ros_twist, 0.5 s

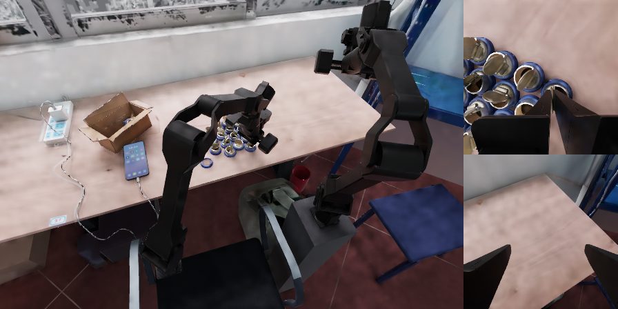R 315 -387 270, 68 -32 -66, -44 -90 -2, 86. L 324 -111 38, 29 -17 -94, -83 -53 -16, 2. Camera -214 121 658, 61 -18 -77, -29 -96 0

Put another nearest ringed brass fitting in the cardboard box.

right_twist: {linear: {x: 0.000, y: 0.000, z: 0.000}, angular: {x: 0.00, y: 0.00, z: 0.00}}
right_gripper: {position: 0.086}
left_twist: {linear: {x: 0.002, y: 0.002, z: 0.072}, angular: {x: 0.00, y: 0.00, z: -0.01}}
left_gripper: {position: 0.000}
